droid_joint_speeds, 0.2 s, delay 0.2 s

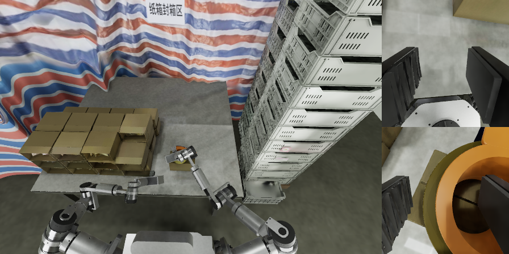R joints 165 -115 -76 -47 -16 79 11, 543 46 166, 53 19 -83, 38 -93 3, 57. L joints 41 77 -31 -114 -24 93 -99, 389 140 128, 46 -23 -86, 0 -97 26, 40. Camera -76 -65 1245, 62 1 -78, 3 -100 1

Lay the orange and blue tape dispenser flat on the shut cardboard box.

[-0.23, 0.00, -0.03, -0.88, 0.00, 0.67, -0.26, 0.21, 0.00, 0.00, 0.00, 0.00, 0.00, 0.00, 0.00, 0.45]
